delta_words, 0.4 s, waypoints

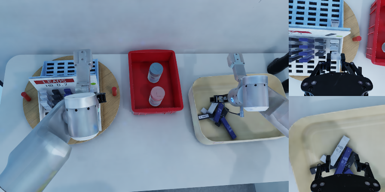R 354 784 295, 8 96 28, 100 -9 1, 50. L -94 690 259, -7 86 50, 99 -1 14, 19. Camera 868, 9 93 36, 100 -10 0

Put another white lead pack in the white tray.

R left 2 down 2 away 3 tipaway 0 open 1 L right 0 close 12
